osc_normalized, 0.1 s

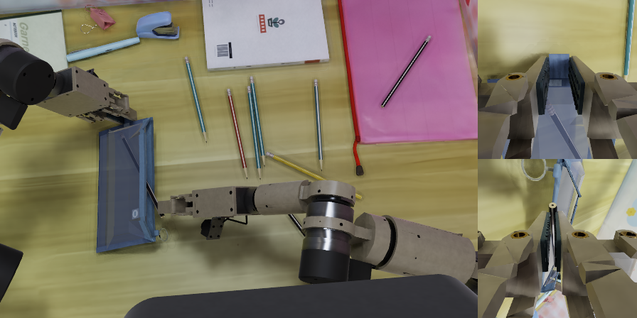R 323 124 77, 18 73 -66, -15 68 72, 3. L 509 200 43, 10 -40 -91, 0 -92 40, 16. Camera 99 27 901, 34 -3 -94, -8 -100 0

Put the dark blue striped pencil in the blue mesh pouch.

[0.000, 0.000, 0.000, 0.000, 0.000, 0.000, 1.00, 0.000, 0.000, 0.000, 0.000, 0.000, 0.000, 1.00]
